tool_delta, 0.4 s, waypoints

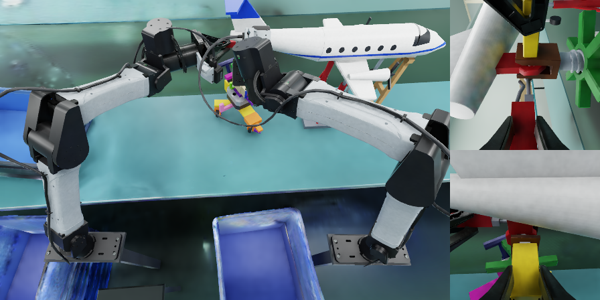R 62 429 521, -6 34 94, 100 3 5, 20. L -2 425 577, 91 4 42, -4 100 -1, 17. Camera 714, -1 87 49, 100 1 0

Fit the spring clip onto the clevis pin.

R500500501500500501497 L501500503500500500485
